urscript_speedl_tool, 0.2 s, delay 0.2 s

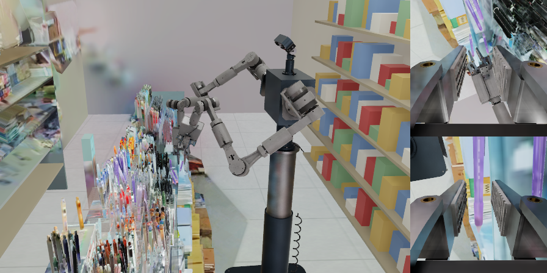R -131 886 2022, 0 100 0, -100 0 7, 25. L -98 679 1752, -23 75 62, -92 -37 10, 26. Camera 912, 0 34 94, 100 0 0

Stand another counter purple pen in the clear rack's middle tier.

speedl(in_tool([-0.001, -0.002, 0.006, 0.00, 0.00, 0.00]), a=5) # right
rq_move(172) # right
speedl(in_tool([0.000, 0.000, 0.000, 0.00, 0.00, 0.00]), a=5) # left
rq_move(170) # left
